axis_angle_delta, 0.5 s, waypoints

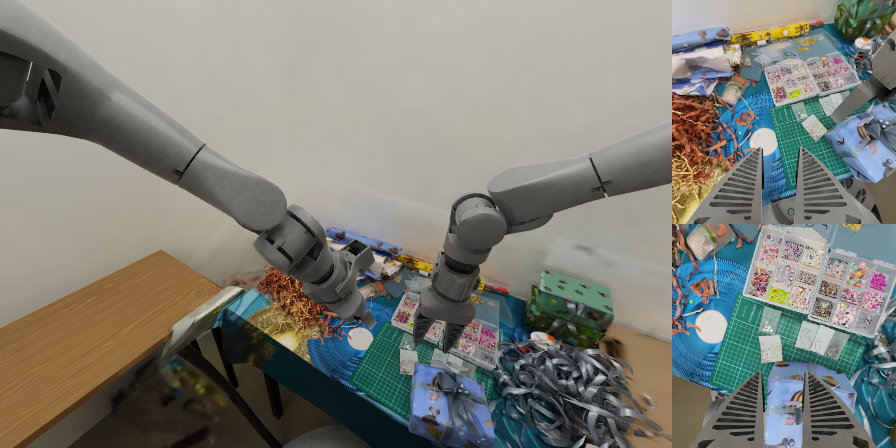R 281 -192 125, 3 3 -100, -22 -98 -4, 54. L 313 -35 175, 33 -37 -87, -74 -67 0, 45. Base. Camera -118 25 675, 86 0 -51, 0 -100 0

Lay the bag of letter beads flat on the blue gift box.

right position: 2.3 2.5 -3.1; rotation: -0.49 0.37 0.79 2.9; gripper: 5.5
left position: 0.0 0.0 0.0; gripper: 4.6
base: 0.0 0.0 0.0
